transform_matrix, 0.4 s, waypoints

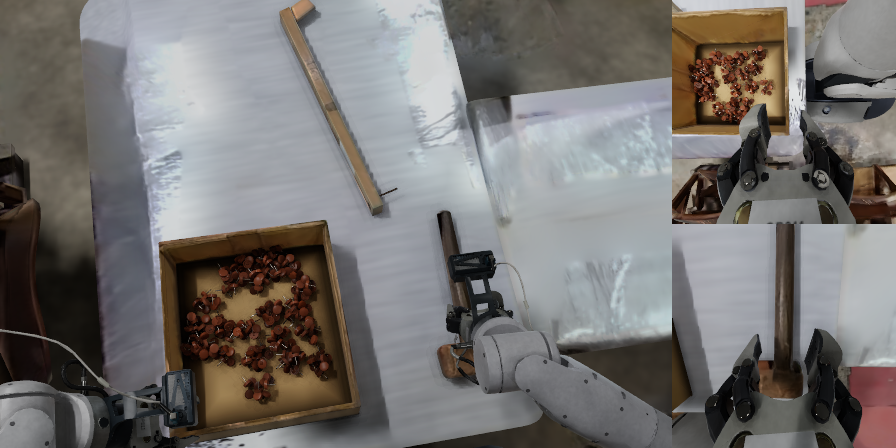R 385 -198 63, 54 0 -84, 0 -100 0, 62. L 240 249 202, 3 -67 -75, -100 -5 0, 41. Camera 118 60 1209, 36 -4 -93, -12 -99 0
right matrix: 0.844 0.003 0.536 0.385 0.001 -1.000 0.005 -0.198 0.536 -0.004 -0.844 0.063; gripper: 0.062
left matrix: 0.034 -0.999 0.034 0.240 -0.744 -0.048 -0.666 0.249 0.667 -0.003 -0.745 0.202; gripper: 0.041

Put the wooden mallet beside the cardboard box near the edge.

right matrix: 0.827 0.007 0.561 0.393 0.005 -1.000 0.006 -0.224 0.561 -0.002 -0.827 0.148
left gripper: 0.042
